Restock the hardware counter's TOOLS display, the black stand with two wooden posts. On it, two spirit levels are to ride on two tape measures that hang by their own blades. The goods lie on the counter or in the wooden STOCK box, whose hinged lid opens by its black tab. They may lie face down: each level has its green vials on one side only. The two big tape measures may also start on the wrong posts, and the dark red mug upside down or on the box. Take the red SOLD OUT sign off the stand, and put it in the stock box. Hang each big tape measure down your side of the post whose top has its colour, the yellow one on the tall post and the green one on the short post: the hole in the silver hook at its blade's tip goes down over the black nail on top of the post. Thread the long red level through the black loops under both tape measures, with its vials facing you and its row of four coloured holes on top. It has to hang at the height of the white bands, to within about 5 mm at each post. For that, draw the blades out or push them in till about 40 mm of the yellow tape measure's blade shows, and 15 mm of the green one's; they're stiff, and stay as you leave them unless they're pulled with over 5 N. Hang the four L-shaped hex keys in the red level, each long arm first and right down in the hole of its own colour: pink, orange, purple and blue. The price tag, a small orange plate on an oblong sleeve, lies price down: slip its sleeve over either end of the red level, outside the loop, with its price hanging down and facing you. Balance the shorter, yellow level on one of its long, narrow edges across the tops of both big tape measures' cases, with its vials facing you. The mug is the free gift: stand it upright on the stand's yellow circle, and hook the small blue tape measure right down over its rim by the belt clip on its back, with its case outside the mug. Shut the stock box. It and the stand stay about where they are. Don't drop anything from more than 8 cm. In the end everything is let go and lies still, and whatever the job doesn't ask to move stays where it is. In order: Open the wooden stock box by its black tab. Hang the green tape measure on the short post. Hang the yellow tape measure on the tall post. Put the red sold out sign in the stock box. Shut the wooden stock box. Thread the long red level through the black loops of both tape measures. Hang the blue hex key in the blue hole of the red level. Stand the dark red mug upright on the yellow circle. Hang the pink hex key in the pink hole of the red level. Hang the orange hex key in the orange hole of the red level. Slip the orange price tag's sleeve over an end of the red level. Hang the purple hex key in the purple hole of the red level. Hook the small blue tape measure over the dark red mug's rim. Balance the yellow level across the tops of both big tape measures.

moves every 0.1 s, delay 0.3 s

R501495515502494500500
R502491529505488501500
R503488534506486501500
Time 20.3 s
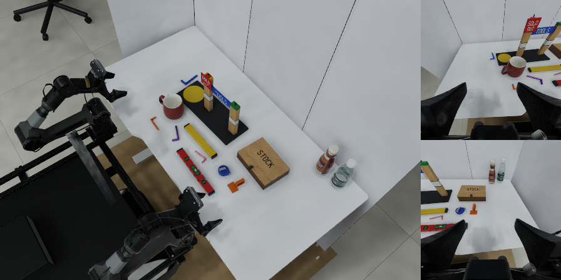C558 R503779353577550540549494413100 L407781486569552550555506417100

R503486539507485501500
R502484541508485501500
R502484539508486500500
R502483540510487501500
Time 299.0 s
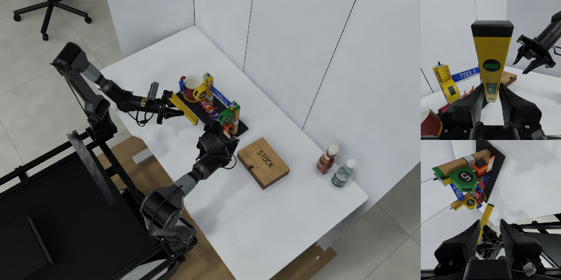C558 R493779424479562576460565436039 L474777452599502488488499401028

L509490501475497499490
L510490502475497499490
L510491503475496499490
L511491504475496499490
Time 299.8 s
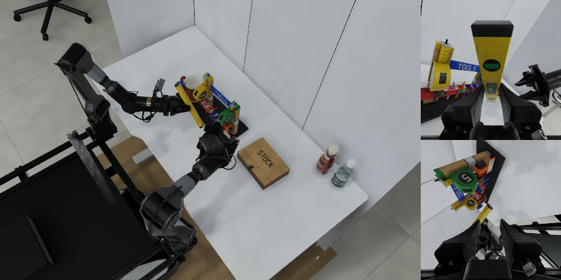C558 R493779424480561576460566436039 L481774453600501497498446416028

L513492506476495498490
L513493506476495497490
L513494507476495497490
L513495507476495497490
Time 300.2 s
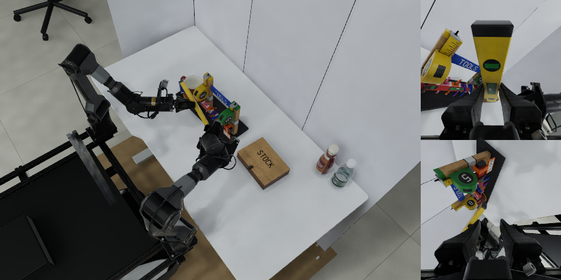C558 R493779424480561576460566436039 L485772454600501504503425434028

L513495508476495497490
L512494508476495496490
L512494509476494496490
L512495509476494495490
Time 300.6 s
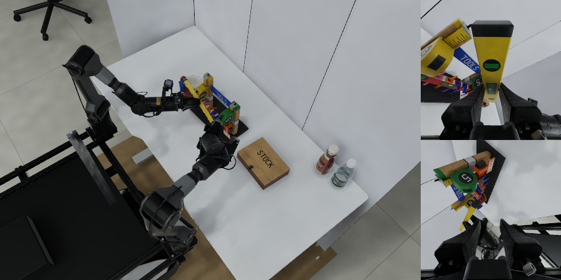C558 R493779424480561576460566436039 L490772455600501509505408460028

L512495510477494495490
L512497510480495495490
L511497511484496496490
L509497509489497497490
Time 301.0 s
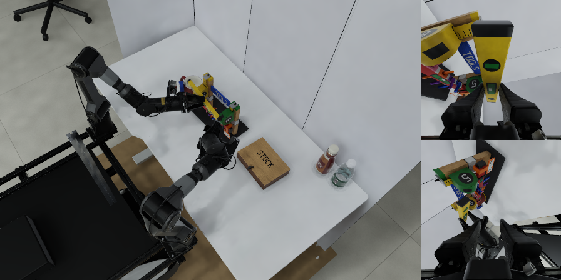C558 R493779424480561576460566436039 L494771457599502514504401484028

L507497508494497498490
L507498506498498498490
L507499507
L507499507
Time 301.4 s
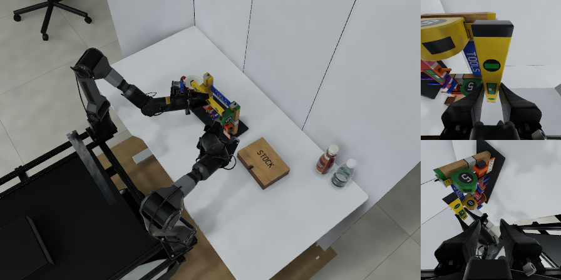C558 R493779424480561576460566436039 L498771459598502518502400499028

L507497506
L505496503
L503496501
L501496500
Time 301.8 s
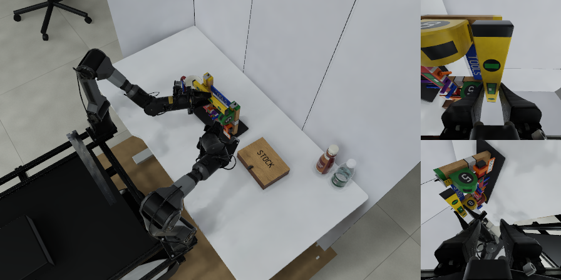C558 R493779424480561576460566436039 L500772461598502519502400501028

L501496500
L501496500
L501497500
L500498500
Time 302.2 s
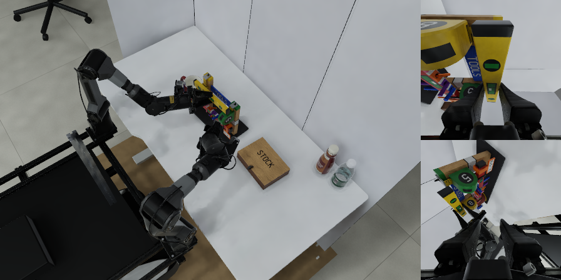C558 R493779424480561576460566436039 L501772462598501519501400500028

hold
hold
L503502504500500500490
L506505506
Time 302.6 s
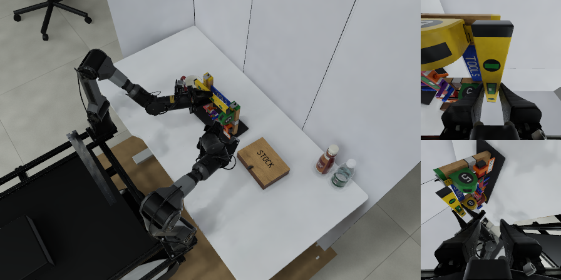C558 R493779424480561576460566436039 L501771462598501519501400500028

L506506506499501501490
L506506504
L505506504
L506507503
L505507503
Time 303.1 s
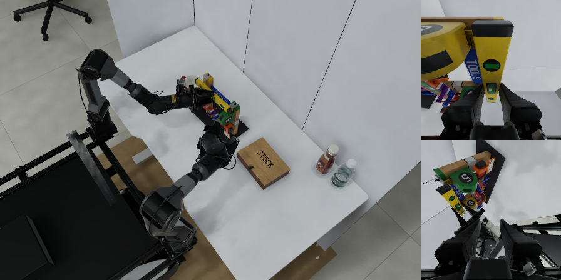C558 R493779424480561576460566436039 L503773464598501519501400499028

L503508501
L502508500
L501506500
L500503501
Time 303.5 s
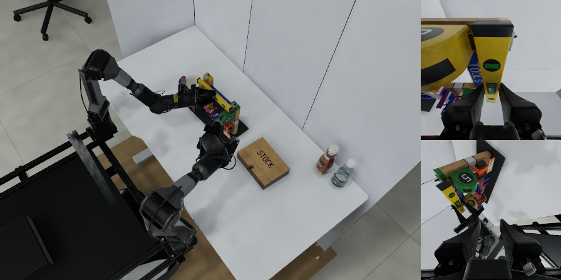C558 R493779424480561576460566436039 L504775465598502518502400500028

hold
hold
hold
hold
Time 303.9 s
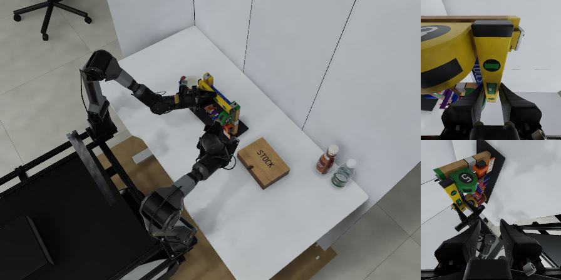C558 R493779424480561576460566436039 L504776465598502518502400500028

hold
L499502500
L499502500
hold
